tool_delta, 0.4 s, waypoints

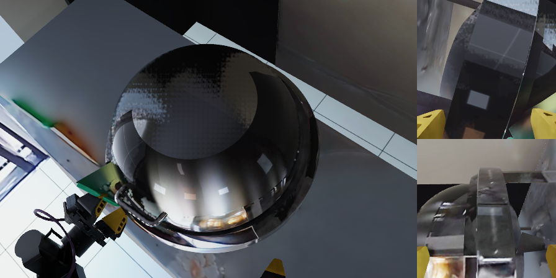R 35 755 75, 30 3 95, 0 100 -3, 92. L -316 760 223, 63 9 77, -17 -95 25, 67. Camera 995, -12 89 43, 99 13 0

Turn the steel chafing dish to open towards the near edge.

R499500500500499499501 L480575465489514532498
